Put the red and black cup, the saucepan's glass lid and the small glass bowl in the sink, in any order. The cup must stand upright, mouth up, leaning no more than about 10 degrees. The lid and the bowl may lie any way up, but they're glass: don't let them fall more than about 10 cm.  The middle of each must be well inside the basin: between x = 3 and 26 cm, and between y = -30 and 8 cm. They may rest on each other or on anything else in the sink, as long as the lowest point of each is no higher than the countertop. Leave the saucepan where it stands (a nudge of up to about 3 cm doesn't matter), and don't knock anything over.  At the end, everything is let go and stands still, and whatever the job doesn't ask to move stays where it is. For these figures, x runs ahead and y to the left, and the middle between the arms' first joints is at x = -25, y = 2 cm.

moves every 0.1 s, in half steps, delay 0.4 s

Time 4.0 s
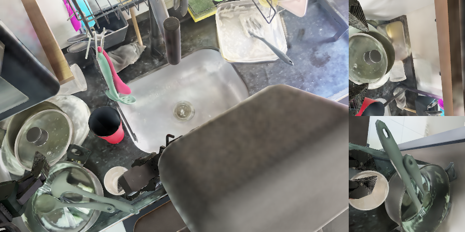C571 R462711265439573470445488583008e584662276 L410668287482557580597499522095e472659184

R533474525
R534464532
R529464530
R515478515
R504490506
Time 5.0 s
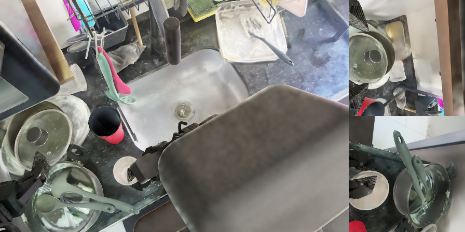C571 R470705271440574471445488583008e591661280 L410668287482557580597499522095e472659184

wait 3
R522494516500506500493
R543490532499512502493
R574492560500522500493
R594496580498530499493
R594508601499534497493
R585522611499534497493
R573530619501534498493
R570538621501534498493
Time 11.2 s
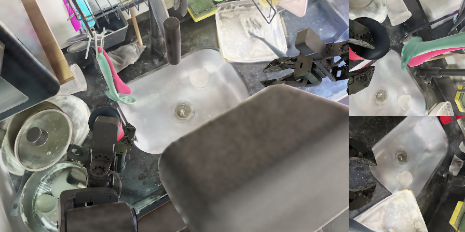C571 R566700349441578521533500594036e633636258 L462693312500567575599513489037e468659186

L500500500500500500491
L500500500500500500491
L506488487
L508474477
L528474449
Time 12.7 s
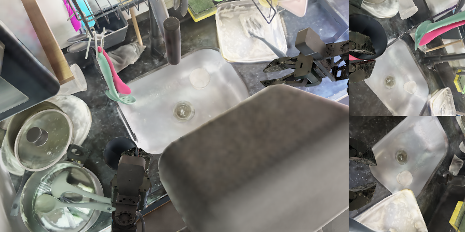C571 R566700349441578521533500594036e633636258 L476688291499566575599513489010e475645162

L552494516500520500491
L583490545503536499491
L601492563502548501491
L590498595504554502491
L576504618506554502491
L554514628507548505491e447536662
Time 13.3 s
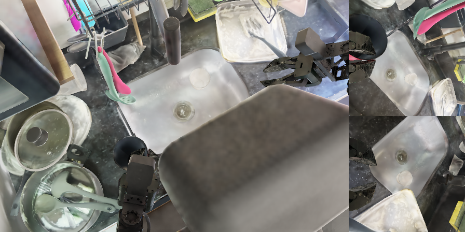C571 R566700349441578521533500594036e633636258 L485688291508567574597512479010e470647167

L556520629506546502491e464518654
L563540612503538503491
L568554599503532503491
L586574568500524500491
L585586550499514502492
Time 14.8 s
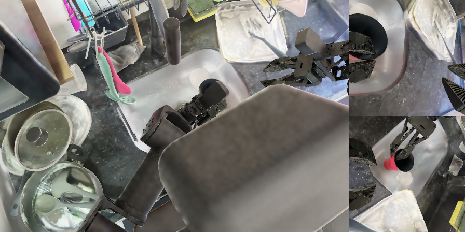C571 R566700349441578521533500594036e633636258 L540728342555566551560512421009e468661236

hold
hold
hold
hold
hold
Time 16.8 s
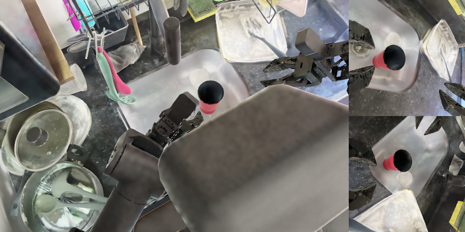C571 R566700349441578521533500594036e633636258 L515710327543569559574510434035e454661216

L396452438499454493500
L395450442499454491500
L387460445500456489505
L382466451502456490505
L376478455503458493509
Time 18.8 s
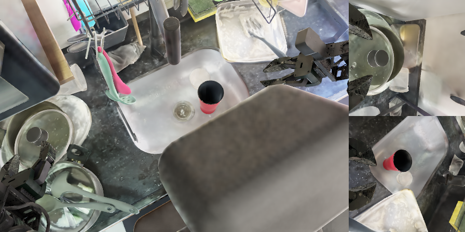C571 R566700349441578521533500594036e633636258 L408685293475559576590484541071e477661189

L499500497
hold
hold
hold
hold
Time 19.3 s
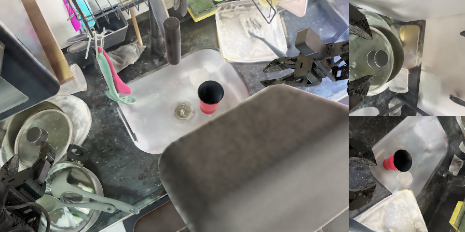C571 R566700349441578521533500594036e633636258 L408685293475559576589485542071e476660188

L494510515
L490522528
L489530545
L486534553e462502516
L488530547e459500509
L488526532500502500500
L496512520501502498460
L500502511500502500460
L500498504500502500460
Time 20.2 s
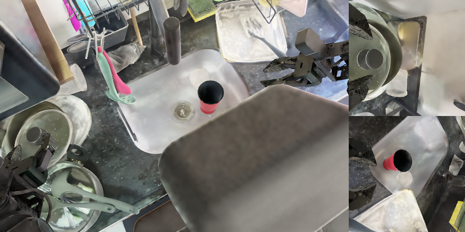C571 R566700349441578521533500594036e633636258 L405692301474559576589485542071e471661191

L501500503500500500460
L497500501500500500463
L497500501500500500463
L499500502500500500463
L504476495
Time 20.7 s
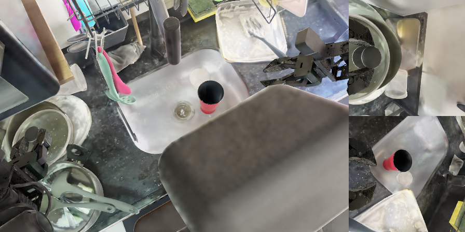C571 R566700349441578521533500594036e633636258 L404694304475560576590484541038e468661192

L511452490
L538422484502514510490
L564410478503526519490e479472428
L562436472502524516490e480466424
L545462476499518513490
L524482489499510506490
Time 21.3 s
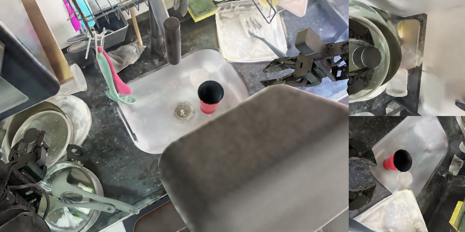C571 R566700349441578521533500594036e633636258 L405691302476561575590484542038e468661192

L512492498
L504496500
L504494502
L503494503
L503494503
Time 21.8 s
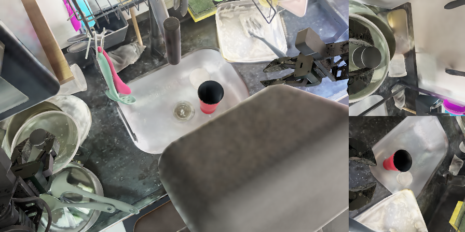C571 R566700349441578521533500594036e633636258 L416677298482558580596495526038e464656180

L504496502
hold
hold
hold
hold
L524500495503500499490
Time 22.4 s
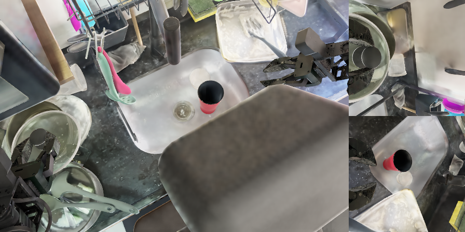C571 R566700349441578521533500594036e633636258 L417677298482557580596495526038e465655179

L550500489
L594504479505502498490
L622502474508502497490e577446413
L642512468506504492490e571424402
L643514466504506491490
L646518480501508492490
L651520493499510491490
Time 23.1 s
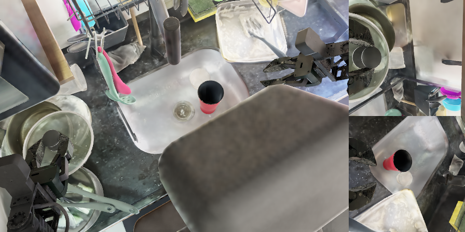C571 R566700349441578521533500594036e633636258 L429675296481553583597495525038e474652172

L650520517496514489490e472498494
L646522535491518490490e462540532
L631520561490524493490
L621520578488526493490
L600522596489524495490
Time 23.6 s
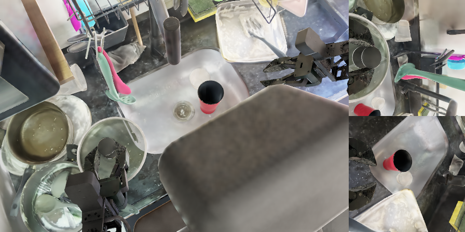C571 R566700349441578521533500594036e633636258 L459677292487551585597491521038e485636155

L592526605488524497490
L563548608487520505490
L542564610487516510490
L503588595487510516490e459522622
L479596585488506517490e445510598
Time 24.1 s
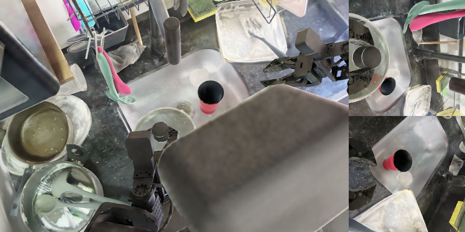C571 R566700349441578521533500594036e633636258 L491686305507562578599485504038e481655176

L459614570488500519490
L468618560488500517490
L484626541487498510490
L493628532487496505490
L500618520488496503490e490494554
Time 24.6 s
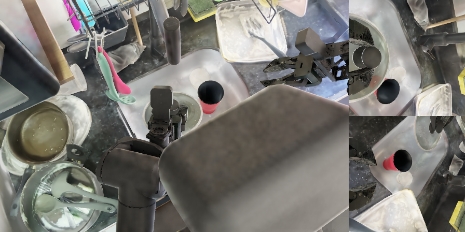C571 R566700349441578521533500594036e633636258 L499706328510573568600493493038e476665210

L501602518488498502490e485492555
L494570513494500504490
L499544506
L507536499
L501540492e478496515
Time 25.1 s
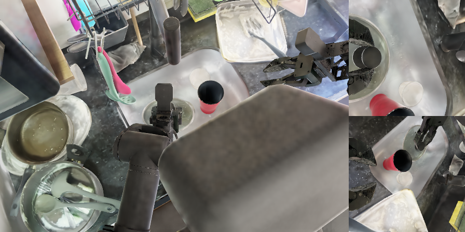C571 R566700349441578521533500594036e633636258 L494740338502580559600499497038e473664224

L500524496497500501531e477496512
L492510499498502504531
L496502498499500502529
L499504497499500502514
L499504497
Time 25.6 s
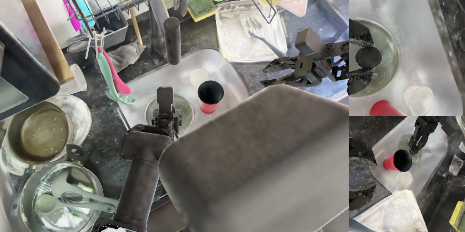C571 R566700349441578521533500594036e633636258 L495750340502581559600499498038e472663229

L500504496
hold
hold
hold
hold
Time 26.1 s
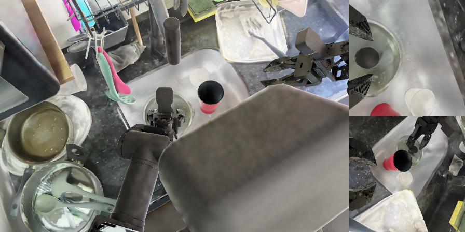C571 R566700349441578521533500594036e633636258 L494751340501581559600500498068e470663229

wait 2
L500476485
L499452471
L501416452
L501390437e471504431
L504378434e478502436
L503380438
L505408454
L503434468
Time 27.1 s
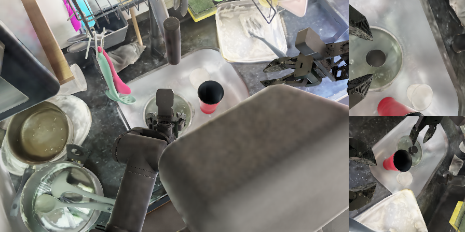C571 R566700349441578521533500594036e633636258 L494739332500582557600501498068e468664222

L502468486
L503490497e492498499
Le488498502
L495500502
L498498504
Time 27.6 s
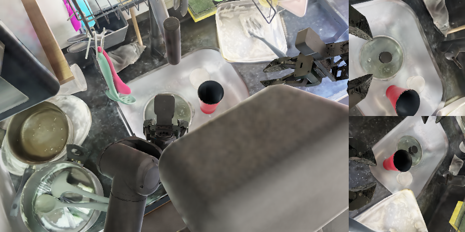C571 R566700349441578521533500594036e633636258 L494717320500582558600502497068e467664211

hold
hold
hold
hold
hold
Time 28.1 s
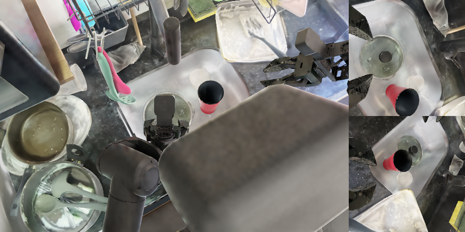C571 R566700349441578521533500594036e633636258 L495715319501581558600501498068e467664211

hold
hold
hold
hold
hold
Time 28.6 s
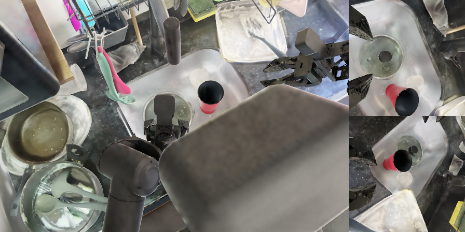C571 R566700349441578521533500594036e633636258 L495715320501581558600501498068e467664211

hold
hold
hold
hold
hold
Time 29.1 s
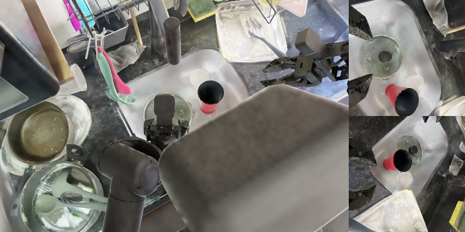C571 R566700349441578521533500594036e633636258 L495715320501581558600501498068e467664211

done
